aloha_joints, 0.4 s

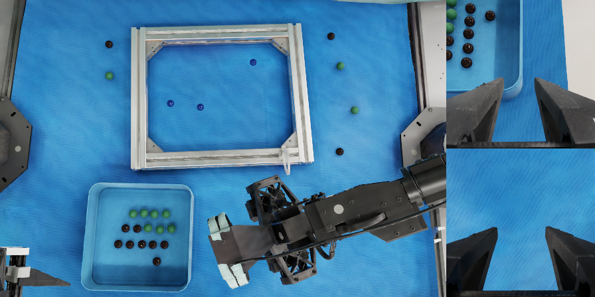R joints 22 8 15 0 53 1, -155 -74 130, -9 22 -97, 93 36 0, 40. L joints -75 -5 44 -120 -56 66, -257 247 124, 1 -73 -68, -100 -1 -1, 25. Camera -159 11 791, 21 -3 -98, 2 -100 3
[-1.313, -0.081, 0.772, -2.090, -0.976, 1.146, 0.40, 0.382, 0.132, 0.269, 0.002, 0.926, 0.010, 0.64]

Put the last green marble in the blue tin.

[-1.317, -0.083, 0.768, -2.093, -0.974, 1.151, 0.40, 0.382, 0.132, 0.269, 0.002, 0.926, 0.010, 0.63]
